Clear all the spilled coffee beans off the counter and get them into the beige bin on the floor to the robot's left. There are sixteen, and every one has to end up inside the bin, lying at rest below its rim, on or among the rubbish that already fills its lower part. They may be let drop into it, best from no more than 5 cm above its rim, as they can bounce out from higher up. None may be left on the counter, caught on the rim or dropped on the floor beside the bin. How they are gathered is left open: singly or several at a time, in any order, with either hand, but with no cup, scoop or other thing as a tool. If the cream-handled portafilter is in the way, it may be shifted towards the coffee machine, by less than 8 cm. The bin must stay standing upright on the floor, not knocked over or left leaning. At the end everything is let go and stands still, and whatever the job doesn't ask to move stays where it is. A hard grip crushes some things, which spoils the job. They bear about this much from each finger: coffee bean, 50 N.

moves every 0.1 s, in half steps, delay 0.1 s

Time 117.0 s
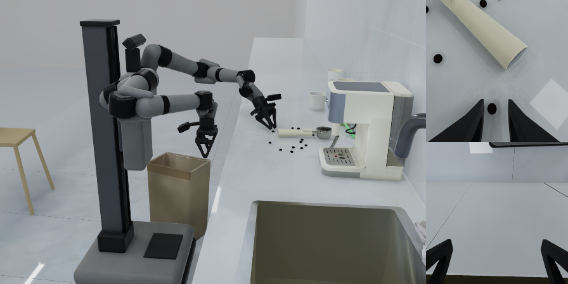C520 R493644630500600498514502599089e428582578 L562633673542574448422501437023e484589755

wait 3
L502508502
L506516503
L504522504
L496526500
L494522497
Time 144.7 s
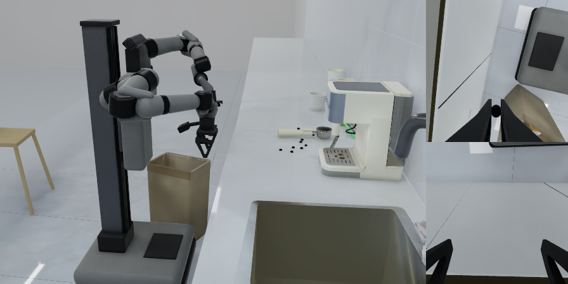C520 R493644630500600498514502599089e428582578 L499634686510598482401509491009e466557763

hold
L506520515502496502500e500508504
L524578558511486507500e509532511
L533656619524474516500e518564518
L512732690539466524500e521596524
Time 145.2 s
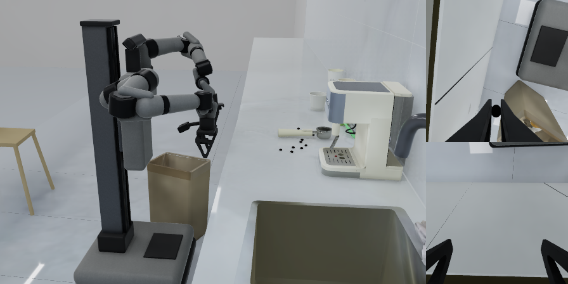C520 R493644630500600498514502599089e428582578 L501643694509599489401508486009e467560764

L491658630526478517500e512566519
L450670656532484521500e506574519
L412698712548494521500e500592518
L407664683541494522500e498576518
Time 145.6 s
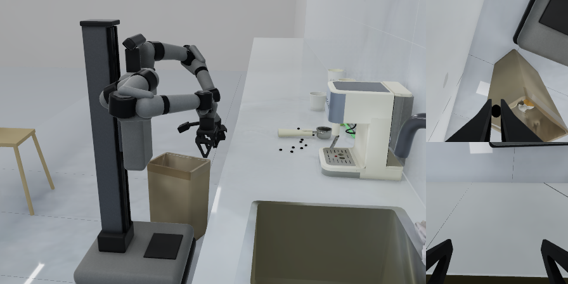C520 R493644630500600498514502599089e428582578 L500679727498599515404502474009e470574767

L361636673537500530500e488576517
L381608673540516520500e489572511
L389586646532510521500e487558511
L375558610523508524500e483548512
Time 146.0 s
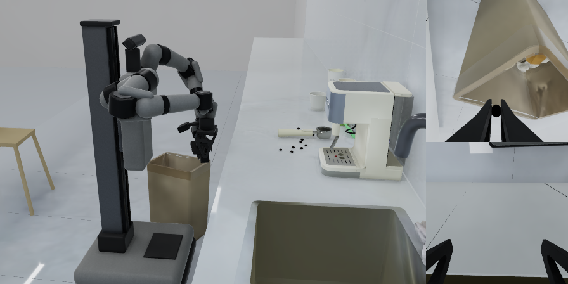C520 R493644630500600498514502599089e428582578 L474707766482588545403493476009e468589770

L453530565513510509500e494528503
L467520552511508505500e494520503
L475510513
L500504496
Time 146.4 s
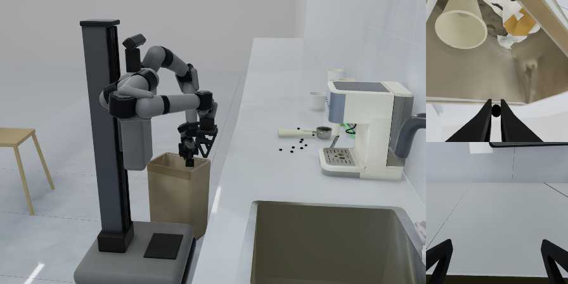C520 R493644630500600498514502599089e428582578 L461712780477581554403487479009e466595772

L504502496
L504502496
L504502496
L504502496
hold
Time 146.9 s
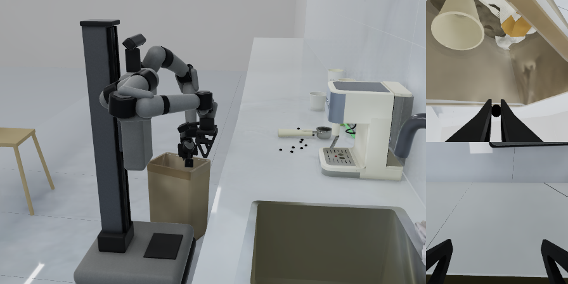C520 R493644630500600498514502599089e428582578 L461713779477581554403487479009e466595772

hold
hold
L500460500500500500516
L500420500500500500516
L531400487489498495512
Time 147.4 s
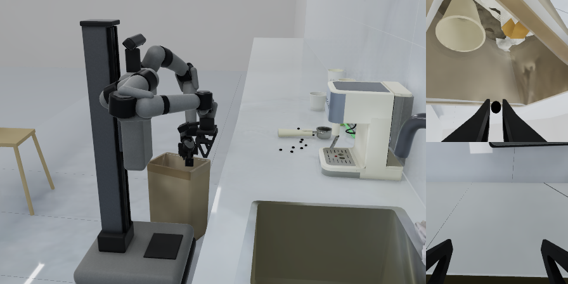C520 R493644630500600498514502599089e428582578 L462709777478582552403487480017e465591772

L558404478477496490500
L578408462468498485500
L578406462470498487500e426404520
L568406463471496489500e418424521
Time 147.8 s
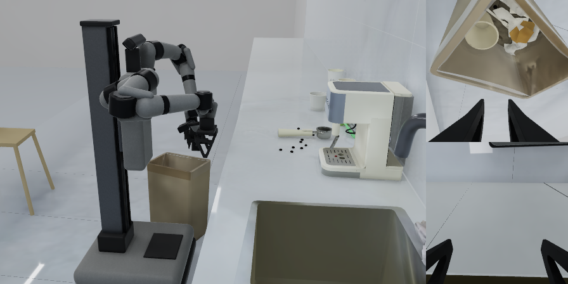C520 R493644630500600498514502599089e428582578 L472691771482591538402489481023e457571775

L570408460468494487500
L568408463468496487500
L572408460468498487500
L572406458468498487500
